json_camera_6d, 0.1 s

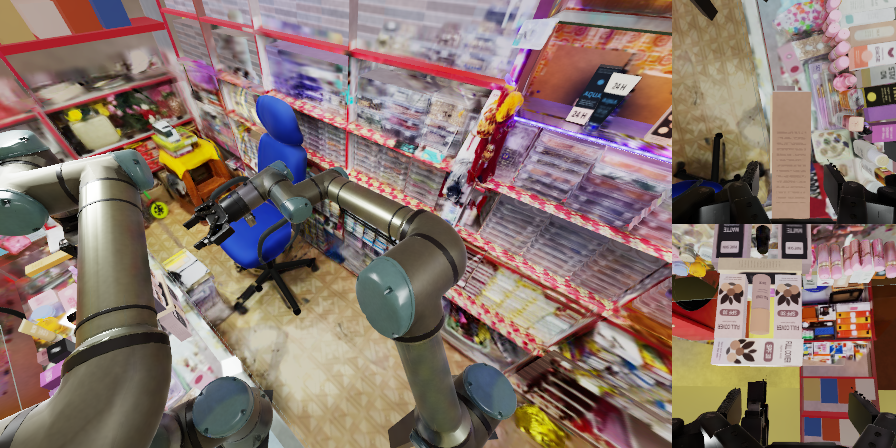R -392 36 719, -77 61 -19, 60 59 -55, 87. L -553 80 681, 0 69 72, -80 43 -42, 56. Camera 925, 1 -69 -73
{"right": {"position": [-0.392, 0.036, 0.719], "rotation": [0.219, 0.535, 0.816, 0.597, 0.587, -0.546], "gripper": 0.087}, "left": {"position": [-0.553, 0.080, 0.681], "rotation": [0.601, 0.580, -0.550, -0.799, 0.432, -0.418], "gripper": 0.056}}

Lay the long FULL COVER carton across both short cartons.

{"right": {"position": [-0.392, 0.036, 0.719], "rotation": [0.218, 0.535, 0.817, 0.598, 0.588, -0.545], "gripper": 0.088}, "left": {"position": [-0.553, 0.053, 0.653], "rotation": [0.601, 0.580, -0.549, -0.799, 0.433, -0.418], "gripper": 0.088}}
